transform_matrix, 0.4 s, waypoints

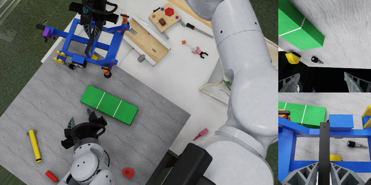R 465 -227 298, -14 48 -87, 96 29 0, 12. L 372 -17 235, 62 -45 -64, 43 88 -21, 54. Camera 124 22 1240, 13 -19 -97, -83 -56 0
right matrix: -0.247 0.958 -0.142 0.465 0.829 0.285 0.481 -0.227 0.502 0.001 -0.865 0.298; gripper: 0.012
left matrix: -0.658 0.428 0.620 0.372 0.146 0.880 -0.452 -0.017 -0.739 -0.207 -0.641 0.235; gripper: 0.054

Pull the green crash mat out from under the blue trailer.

right matrix: -0.250 0.958 -0.141 0.465 0.830 0.287 0.479 -0.228 0.499 0.003 -0.867 0.300; gripper: 0.000
left matrix: -0.877 0.104 0.468 0.340 0.024 0.984 -0.174 -0.070 -0.479 -0.142 -0.866 0.219; gripper: 0.071
